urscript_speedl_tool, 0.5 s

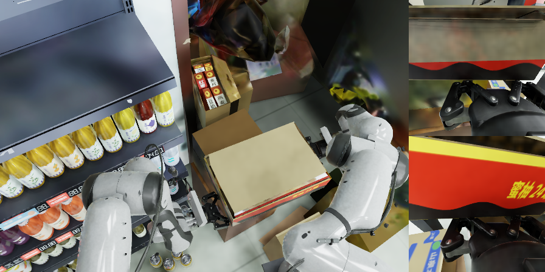R 389 1286 601, -90 37 -22, -26 -5 96, 88. L 112 1288 396, 92 16 37, 38 -4 -93, 89. Camera 660, 0 87 49, 100 0 0

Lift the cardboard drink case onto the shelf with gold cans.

speedl(in_tool([0.145, 0.007, -0.028, 0.02, 0.13, -0.01]), a=5) # right
rq_move(1) # right
speedl(in_tool([0.139, 0.013, -0.033, 0.04, 0.01, 0.02]), a=5) # left
rq_move(0) # left
